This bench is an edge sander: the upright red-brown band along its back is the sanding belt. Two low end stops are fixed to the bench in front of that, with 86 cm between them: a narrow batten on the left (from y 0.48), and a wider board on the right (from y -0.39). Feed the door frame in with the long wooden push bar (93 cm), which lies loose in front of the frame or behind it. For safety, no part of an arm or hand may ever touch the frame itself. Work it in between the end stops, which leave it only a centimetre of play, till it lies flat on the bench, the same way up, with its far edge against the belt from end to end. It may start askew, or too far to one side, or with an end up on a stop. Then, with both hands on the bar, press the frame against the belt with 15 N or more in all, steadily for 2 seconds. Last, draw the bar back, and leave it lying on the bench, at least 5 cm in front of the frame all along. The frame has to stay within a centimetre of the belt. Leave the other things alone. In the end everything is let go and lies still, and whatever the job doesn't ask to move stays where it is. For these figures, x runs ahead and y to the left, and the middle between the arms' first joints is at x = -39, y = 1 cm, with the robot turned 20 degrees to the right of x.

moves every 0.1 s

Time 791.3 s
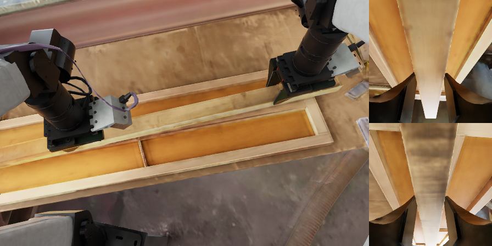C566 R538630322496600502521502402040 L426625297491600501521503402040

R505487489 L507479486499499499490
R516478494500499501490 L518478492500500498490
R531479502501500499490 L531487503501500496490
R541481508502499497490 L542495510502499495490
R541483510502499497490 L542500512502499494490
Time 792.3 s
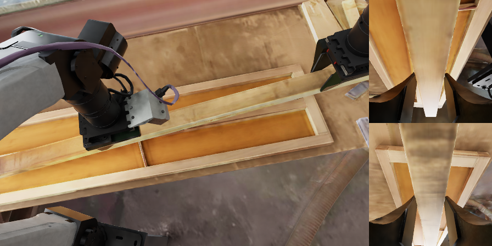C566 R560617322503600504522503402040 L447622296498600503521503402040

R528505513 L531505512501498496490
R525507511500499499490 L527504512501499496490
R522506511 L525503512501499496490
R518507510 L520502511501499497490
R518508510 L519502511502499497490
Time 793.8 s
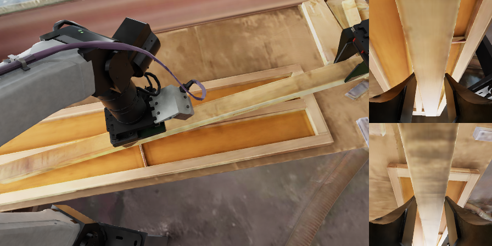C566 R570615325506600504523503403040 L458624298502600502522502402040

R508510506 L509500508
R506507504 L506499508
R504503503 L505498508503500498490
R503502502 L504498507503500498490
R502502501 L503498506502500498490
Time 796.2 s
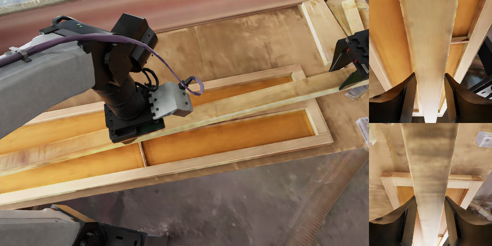C566 R569623324503600501521500402040 L456624300503600501520500402040

R458491485501501501490 L458496484500501503490
R456487482502502502490 L456496483500501504490
R457488481502502502490 L455497484500502504490
R457491480501503503490 L455499483499502505490
R455492479500502504490 L453500481498502506490
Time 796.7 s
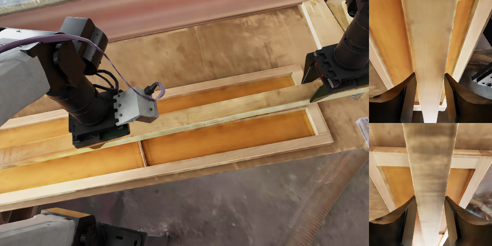C566 R554624319503600500520500402040 L441621297503600501518500402040

R454493479500502504490 L453499479498501506490
R455493478500502504490 L454499479497502507490
R453493476499502504490 L453499478497502507490
R453494475498502505490 L453500478497502508490
R455494475498502505490 L454500477496502508490
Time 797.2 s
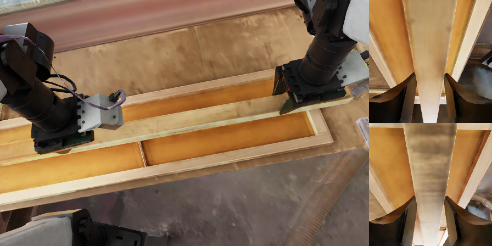C566 R538627314500600501518501402040 L425620294501600501517501401040

R454495473498502505490 L454500476496502508490
R456494472497503505490 L455500476495502508490
R458493473497503505490 L458500476495502508490
R470491479497502504490 L470500480496502507490
R475493480497502504490 L475503482496502507490
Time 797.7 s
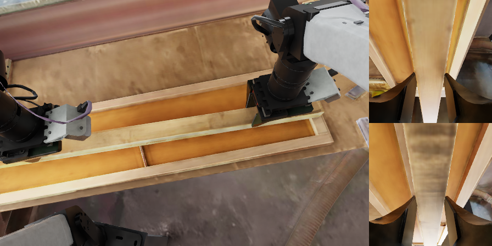C566 R524629309498600500517500401040 L411619290498600501516501401040

R478495481497502504490 L478505484495502507490
R479497481497502504490 L478506485495502507490
R484499485498502504490 L483510487495502506490
R488502486497502504490 L488514488495502506490
R490505487496502503490 L491517488494501506490
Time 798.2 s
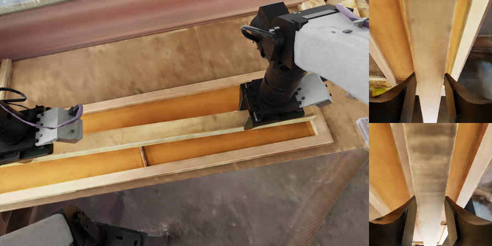C566 R521630308497600502516502401040 L407620290498600503515503401040

R491508487496501503490 L491518486493500506490
R491507487495501503490 L492515486493500506490
R492509487495501503490 L493515485493500506490
R492511488495500503490 L493516484493500506490
R492512488495500503490 L493516484493500505490
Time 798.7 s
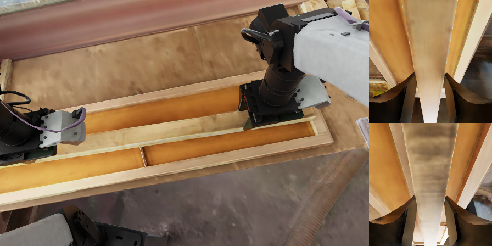C566 R521631308496600502515503401040 L407623291497600503514504401040

R492512488495500503490 L493513485493500505490
R492511488495500503490 L494510484493500505490
R492510488495500503490 L494509483492499505490
R492510488495500502490 L494508483492499505490
R492510487494500502490 L494508483492499505490
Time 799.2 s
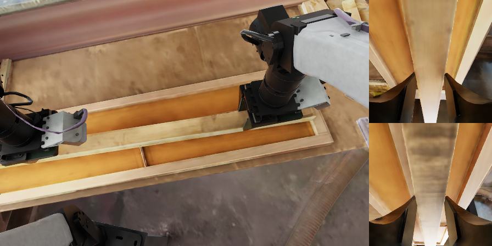C566 R521631308496600503515503401040 L407625291497600503513504401040

R493510488495500502490 L495507483492499505490
R493509488495500503490 L495505484493499505490
R493509488495500503490 L495502486493499504490
R493508488495500502490 L495499487494499504490
R493508489495500502490 L496498488494500504490
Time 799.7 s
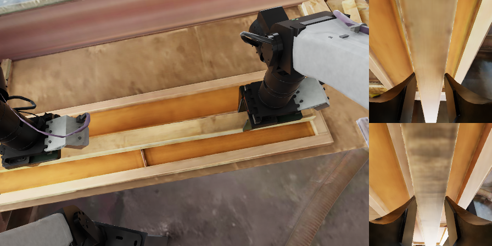C566 R520632308496600503515503401040 L407627290496600502514503401040

R493508489495501502490 L496498489494500504490
R493507489495501502490 L496498489495500503490
R494508489495501502490 L496498490495500503490
R495507491495501501490 L498498492496500502490
R496507491495501501490 L499498494497500501490
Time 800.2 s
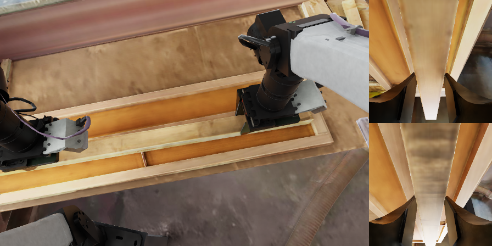C566 R519633305493600499516500401040 L405626287492600497514498401040

R498505495497501500490 L501499498
R501498501 L503500505503501498490
R502498502 L503500505503501498490
R502498501 L503500505503501498490
R501494501 L503497504503501498490
R501490500 L502493503503501498490
R499485497 L501487501503500498490
R497480495 L499482498503501498490
R496482493 L498485497503501498490
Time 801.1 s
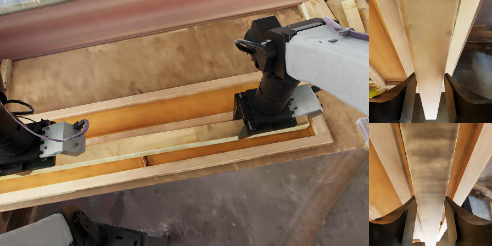C566 R517634304493600496517498401040 L404624285490599494516496401040

R496485493 L497490498503501497490
R499489495502503499490 L500498502504502497490
R502492497502503499490 L502502506504502497490
R504495499502503499490 L504505507504502497490
R504496501502503499490 L504506508504502497490
